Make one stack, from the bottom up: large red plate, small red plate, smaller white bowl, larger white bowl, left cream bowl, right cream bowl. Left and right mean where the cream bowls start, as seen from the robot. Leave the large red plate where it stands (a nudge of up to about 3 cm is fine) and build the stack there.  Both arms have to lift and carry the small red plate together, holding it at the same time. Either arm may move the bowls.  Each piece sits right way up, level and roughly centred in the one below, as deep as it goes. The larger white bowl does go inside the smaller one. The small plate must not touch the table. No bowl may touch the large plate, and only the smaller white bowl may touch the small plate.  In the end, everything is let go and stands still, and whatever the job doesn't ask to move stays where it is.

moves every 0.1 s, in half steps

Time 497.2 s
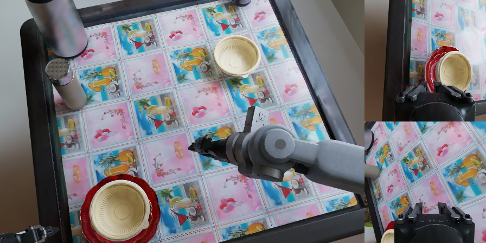C568 R510732322455585527584551481033e631669277 L428725270534589531588458524015e383590188

R546506561498512500500
R548504565500514500500e513492486
R548504565502514498500e511498486
R545508559500514500500
R544508560498514500500
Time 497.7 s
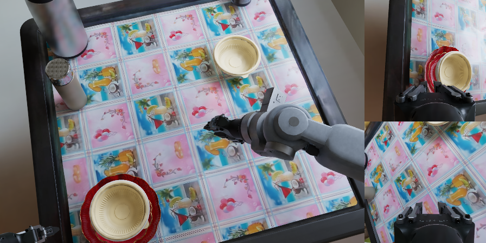C568 R520734337458585532581551471033e634667275 L428725270534589531588458524015e383590188

R548508561498514498500
R546504563500514498500
R546504563502514500500
R546504563500514500500
R548506561500514500500
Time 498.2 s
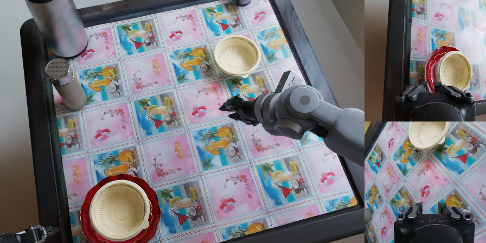C568 R531735351462585536577551462033e635665274 L428725270534589531588458524015e383590188

R546504563500514500500
R546504563500514500500e494512499
R546504565500514500500e492514501
R546508561500514500500
R547508559498512500500
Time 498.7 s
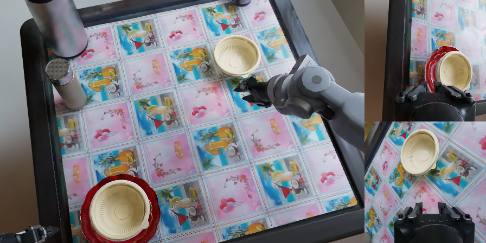C568 R542737366466585540572550453033e634666275 L428725270534589531588458524015e383590188

R544502560500514500500
R544504562500518500500
R542508560498520500500
R543508558498520500500
R528504537500512500500e487518504
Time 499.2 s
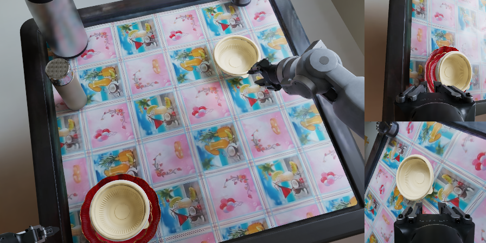C568 R552738380472586543565550443033e632668278 L428725270534589531588458524015e383590188

R523508530e489516502
R521514530
R527514533500504500500
R520508526
R515508519
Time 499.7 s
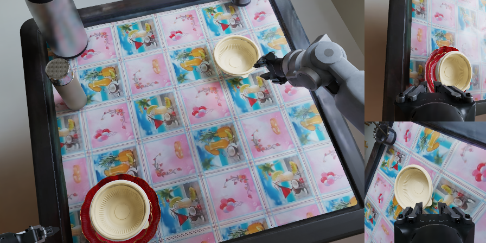C568 R557740386473586544564550442033e630670279 L428725270534589531588458524015e383590188

R511508516
R509508516500502500500
R508508512
R507508509
R507508509500502498500
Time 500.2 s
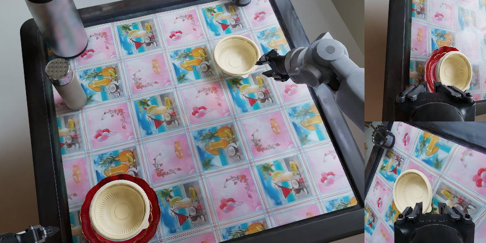C568 R559742389473586544563550441033e629670280 L428725270534589531588458524015e383590188

R507508509
R507508507
R505506505
hold
hold
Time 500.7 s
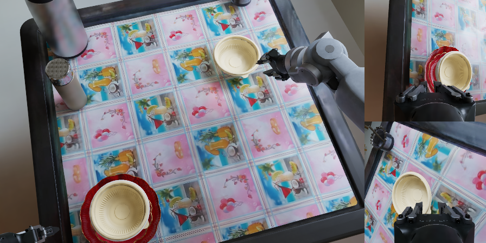C568 R560743390474586544563550440033e628671280 L428725270534589531588458524015e383590188

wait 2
R497514508
R492526513
R489540516
R486544522
R491538519
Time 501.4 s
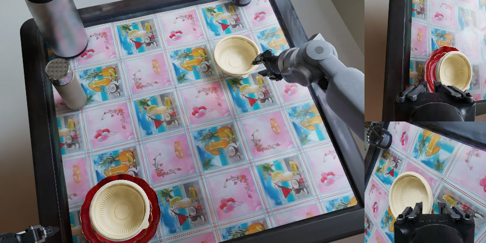C568 R557751394474586545563550441033e623674283 L428725270534589531588458524015e383590188

R494528513
R499514508500502500467
R500506502500502500467
R500500500500500500477
R500500500500500500493
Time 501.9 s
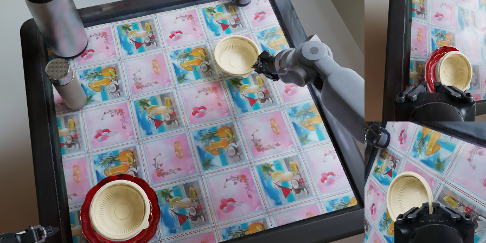C568 R556753396474586545563550441008e622675284 L428725270534589531588458524015e383590188

R500500500500500500493
R502500500500500500493
R502486500
R502474500
R500446502
R500426502
R499424506e506494499
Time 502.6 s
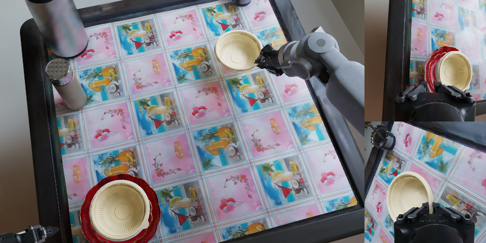C568 R557743395475586544563549440008e623673284 L428725270534589531588458524015e383590188

R499434504e502498498
R496464501
R496486499
hold
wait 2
R490496486500498502493
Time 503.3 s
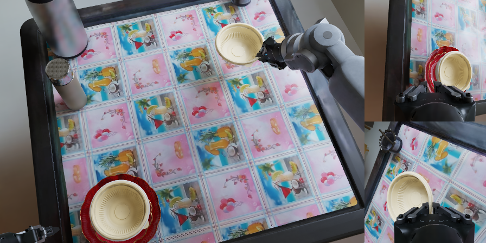C568 R556737395474586545563550441008e624673284 L428725270534589531588458524015e383590188

R482494475500494502493
R471496456500490500493
R463494447500488500493
R458494440500486500493
R458494438500486500493
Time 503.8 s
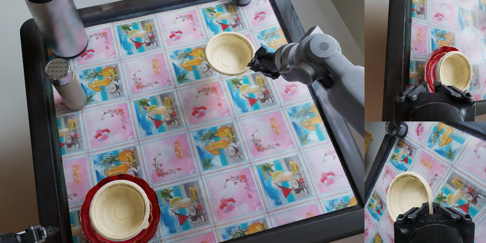C568 R549735386470585543567551446008e627672281 L428725270534589531588458524015e383590188

R458496436498484500493
R458496436498484500493
R458494438500486500493e505510483
R456496438500486500493e503512482
R456494440500486500493
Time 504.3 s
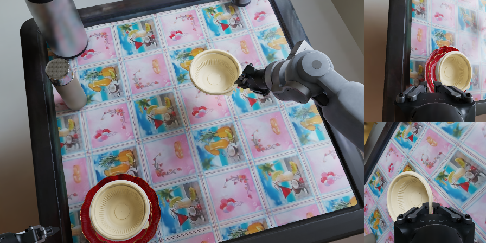C568 R537732370464585538574551456008e629673277 L428725270534589531588458524015e383590188

R458492440500484500493
R458494438500484500493
R458496436500484500493
R458496436500486500493
R460498438500486498493e496514489
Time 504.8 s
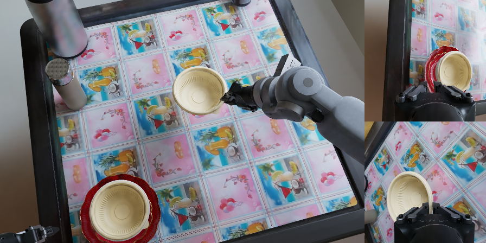C568 R527730355460585534579551466008e630673275 L428725270534589531588458524015e383590188

R458498438500484500493e492518490
R454496437500484502493
R458494440500486500493
R456496438500486500493
R456498438500486500493
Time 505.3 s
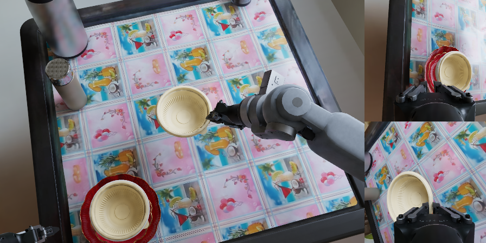C568 R517729341456585529583551477008e628676274 L428725270534589531588458524015e383590188

R456500436498486500493
R456500436498484500493
R456498438500484500493
R456498440500486500493
R454498437500486502493
